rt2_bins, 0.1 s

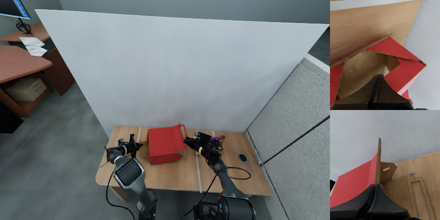R 347 -50 187, 74 49 -46, 18 -80 -57, 2. L 319 252 111, 63 -49 -60, 75 19 63, 0. Camera -120 79 924, 69 3 -72, 8 -100 3

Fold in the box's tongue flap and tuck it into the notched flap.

0 128 128 128 128 128 128 255 127 118 134 133 130 125 255
